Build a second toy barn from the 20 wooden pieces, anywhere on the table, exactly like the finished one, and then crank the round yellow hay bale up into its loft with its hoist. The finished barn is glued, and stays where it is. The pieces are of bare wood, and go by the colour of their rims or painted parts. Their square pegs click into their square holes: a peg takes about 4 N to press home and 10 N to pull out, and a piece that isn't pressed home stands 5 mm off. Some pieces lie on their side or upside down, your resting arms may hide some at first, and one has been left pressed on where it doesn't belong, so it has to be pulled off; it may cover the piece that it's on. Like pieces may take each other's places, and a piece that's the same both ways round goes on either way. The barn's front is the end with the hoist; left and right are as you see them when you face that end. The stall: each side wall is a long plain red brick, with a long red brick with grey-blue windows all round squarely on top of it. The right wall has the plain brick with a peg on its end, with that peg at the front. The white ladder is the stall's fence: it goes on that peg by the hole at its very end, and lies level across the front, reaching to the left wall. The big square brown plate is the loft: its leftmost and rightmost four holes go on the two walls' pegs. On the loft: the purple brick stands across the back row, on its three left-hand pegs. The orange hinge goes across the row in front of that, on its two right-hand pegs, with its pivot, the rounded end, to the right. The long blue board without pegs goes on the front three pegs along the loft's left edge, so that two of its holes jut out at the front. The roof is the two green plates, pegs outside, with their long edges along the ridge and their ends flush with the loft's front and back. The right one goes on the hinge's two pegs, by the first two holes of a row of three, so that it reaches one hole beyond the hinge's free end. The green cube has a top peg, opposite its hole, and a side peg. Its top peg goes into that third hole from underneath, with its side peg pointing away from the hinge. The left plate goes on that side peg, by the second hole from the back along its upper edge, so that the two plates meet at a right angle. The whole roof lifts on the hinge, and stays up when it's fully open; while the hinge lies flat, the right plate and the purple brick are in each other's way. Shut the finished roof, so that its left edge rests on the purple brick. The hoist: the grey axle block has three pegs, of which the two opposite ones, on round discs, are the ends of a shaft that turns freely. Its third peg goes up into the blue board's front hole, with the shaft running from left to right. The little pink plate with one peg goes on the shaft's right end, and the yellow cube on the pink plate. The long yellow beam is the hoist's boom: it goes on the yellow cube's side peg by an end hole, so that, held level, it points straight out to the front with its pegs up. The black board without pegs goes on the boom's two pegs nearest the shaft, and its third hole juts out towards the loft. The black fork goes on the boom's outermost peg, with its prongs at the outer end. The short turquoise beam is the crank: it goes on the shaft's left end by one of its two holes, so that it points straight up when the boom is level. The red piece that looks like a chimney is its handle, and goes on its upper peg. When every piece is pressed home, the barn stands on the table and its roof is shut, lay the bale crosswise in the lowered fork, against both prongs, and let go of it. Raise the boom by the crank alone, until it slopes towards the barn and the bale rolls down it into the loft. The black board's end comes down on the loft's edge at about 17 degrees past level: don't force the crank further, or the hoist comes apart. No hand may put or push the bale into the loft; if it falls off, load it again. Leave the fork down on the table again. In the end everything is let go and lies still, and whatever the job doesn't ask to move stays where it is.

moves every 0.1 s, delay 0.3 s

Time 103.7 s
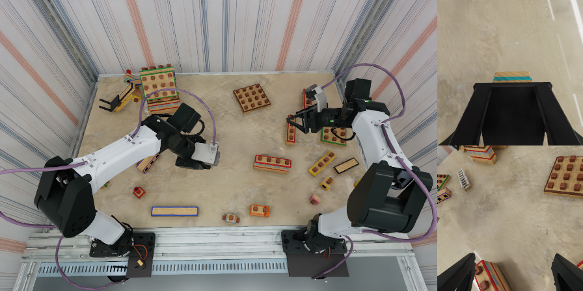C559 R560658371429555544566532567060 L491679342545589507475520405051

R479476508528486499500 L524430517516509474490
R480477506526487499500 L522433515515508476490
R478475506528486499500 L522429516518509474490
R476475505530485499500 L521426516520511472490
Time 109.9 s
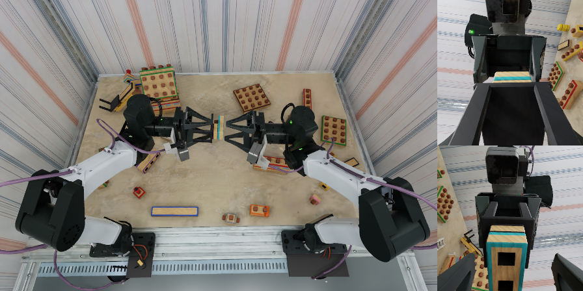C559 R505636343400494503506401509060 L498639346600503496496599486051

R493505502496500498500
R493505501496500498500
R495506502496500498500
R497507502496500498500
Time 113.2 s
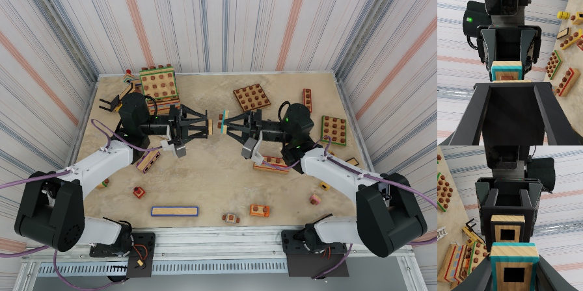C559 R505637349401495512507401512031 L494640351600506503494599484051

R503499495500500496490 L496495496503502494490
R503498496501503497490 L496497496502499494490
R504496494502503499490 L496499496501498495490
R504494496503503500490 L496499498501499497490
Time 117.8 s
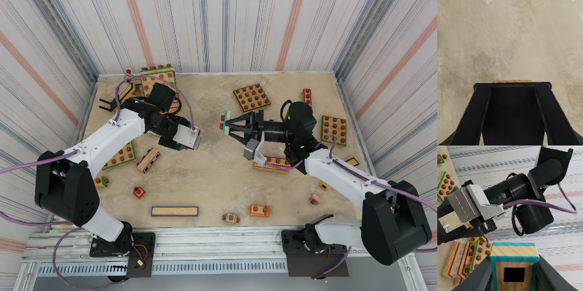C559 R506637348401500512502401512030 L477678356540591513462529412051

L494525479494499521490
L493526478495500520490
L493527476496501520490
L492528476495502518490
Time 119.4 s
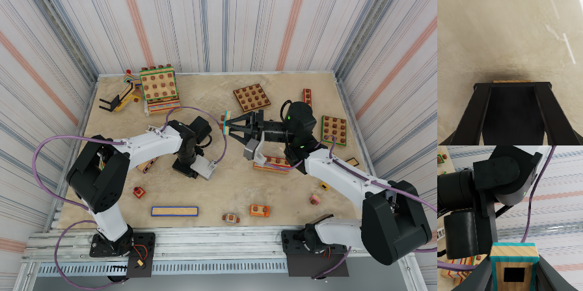C559 R506637348401500512502401512030 L477703344502600503453503412051

L498507493497502504490
L499506493497502504490
L499505493497502504490
L499505493498502503490
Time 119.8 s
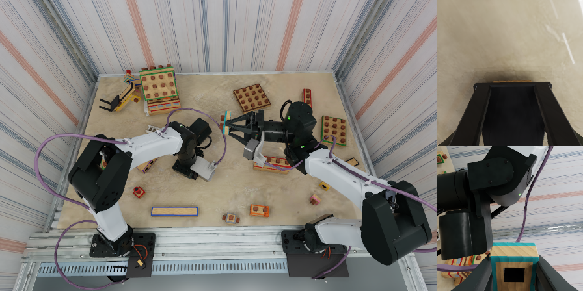C559 R506637348401500512502401512030 L476704343501600502453502412051

L499503494498502503490
L498503494498502503490
L498503494498502503490
L499502497499501501490
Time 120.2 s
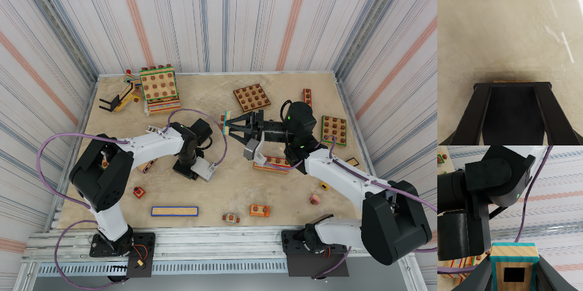C559 R506637348401500512502401512030 L476705343501600502453502412051

L500501500500499500490
L500501500500500500514
L500501500500500500513
L500501500500500500512
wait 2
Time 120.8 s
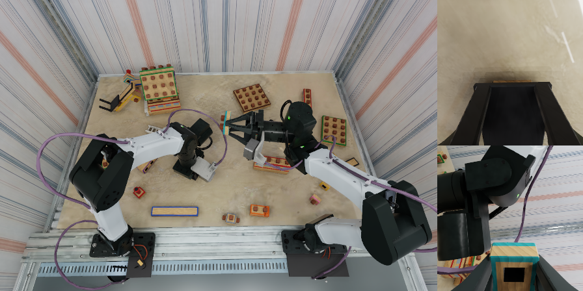C559 R506637348401500512502401512030 L477705343501600502453502412062

L499501498
L496486496498498501500
L493472493498496502500
L488471494498492502500
L486470497500490500500
L483473500501487499500
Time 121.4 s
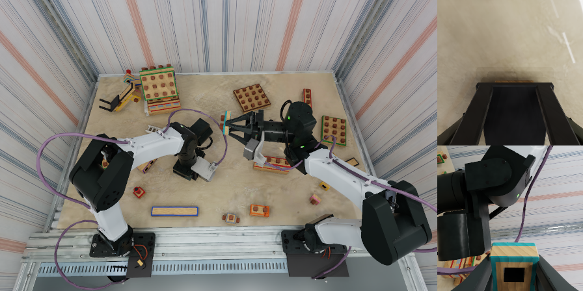C559 R506637348401500512502401512030 L476705342500600501454501411063

L480477501501485499500
L473480498500481499500
L467483494499477500500
L461485490498475500500
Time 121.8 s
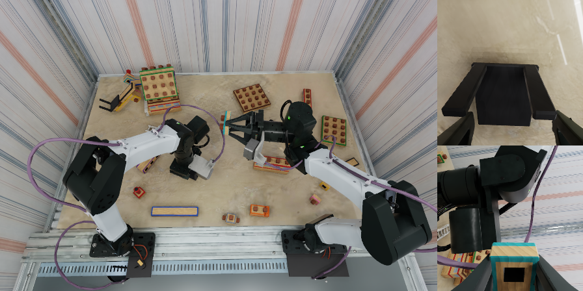C559 R506637348401500512502401512030 L473699343500600501463501407063

L461486488498474500500
L462487485498473500500
L464487484498473500500
L466488483498473500500
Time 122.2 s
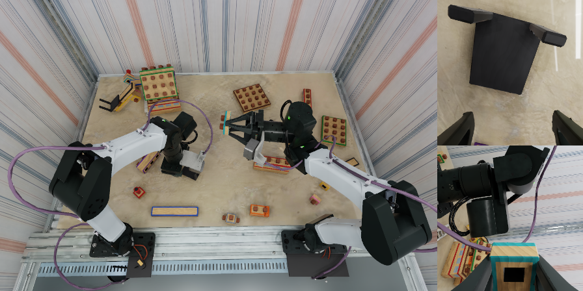C559 R506637348401500512502401512030 L463697342500600502486502401063

L466489482498473500500
L467491480498473499500
L468492479498473499500
L470493478498473499500
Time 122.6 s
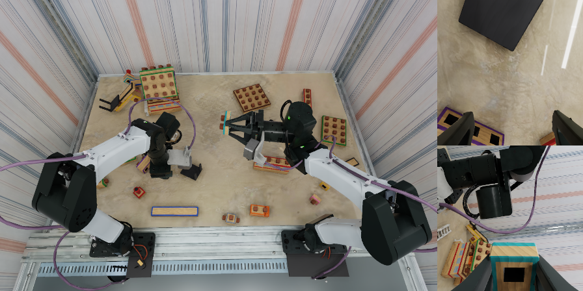C559 R506637348401500512502401512030 L453695339500600502513502401063

L472493478498473499500
L474495476497473499500
L476495476497473499500
L484496481498480499500
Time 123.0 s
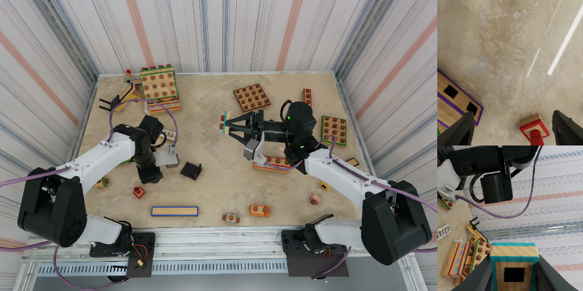C559 R506637348401500512502401512030 L443694335500600502539502408063

L486496481498482499500
L488496482498484499500
L487496482498484499500
L490496485498487499500
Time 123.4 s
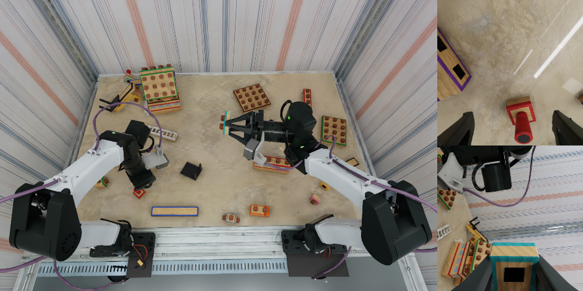C559 R506637348401500512502401512030 L437694330499600501558501419063

L492496486499490499500
L492497486499491499500
L492497486499491499500
L492497486499491499500
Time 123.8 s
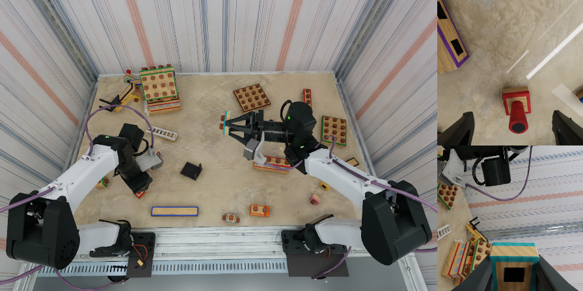C559 R506637348401500512502401512030 L434695328499600500569501427063

L493497486498492499500
L494497488498494499500
L496496490499496499500
L498496491499497499500
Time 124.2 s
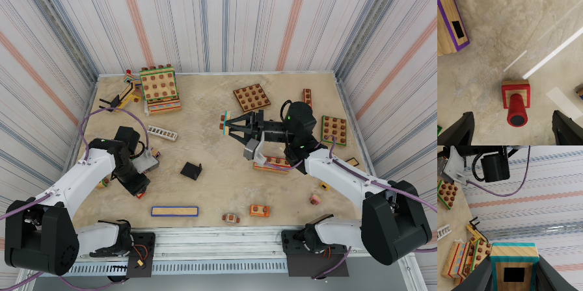C559 R506637348401500512502401512030 L432695325499600501574501433063

L499496492
L499496493
L499496493
L499497494
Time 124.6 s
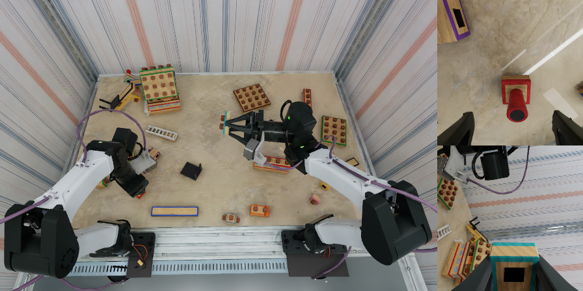C559 R506637348401500512502401512031 L431695325499600501576501435063

L500498495
L501499497
L502500498
hold
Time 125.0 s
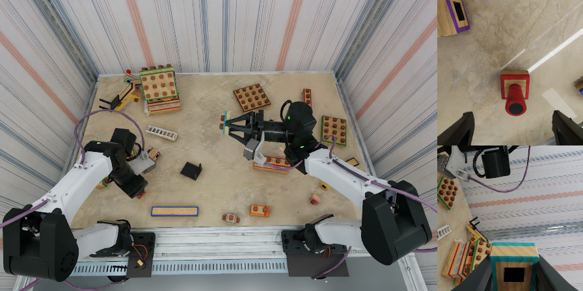C559 R506637348401500512502401512031 L431694323499600500577501436063

hold
hold
hold
hold
